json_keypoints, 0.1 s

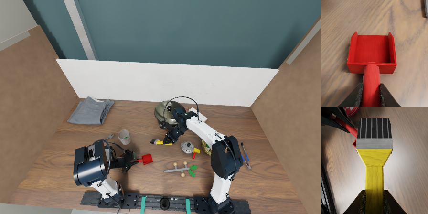R 287 17 157, -21 58 -78, 80 -35 -48, 17. L 206 189 34, 30 -80 -53, -93 -36 0, 16. Camera -84 45 882, 67 1 -74, 5 -100 2
{"right": {"points": [312.5, -53.3, 251.5, 272.4, 23.3, 166.3, 302.0, 10.4, 148.7]}, "left": {"points": [170.0, 284.3, 96.9, 189.4, 182.5, 33.9, 222.9, 195.3, 33.7]}}

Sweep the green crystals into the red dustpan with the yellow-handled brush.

{"right": {"points": [306.5, -63.0, 238.0, 271.0, 14.1, 152.5, 290.5, 11.2, 144.4]}, "left": {"points": [165.2, 282.2, 94.2, 190.7, 182.4, 32.0, 209.4, 189.4, 31.5]}}
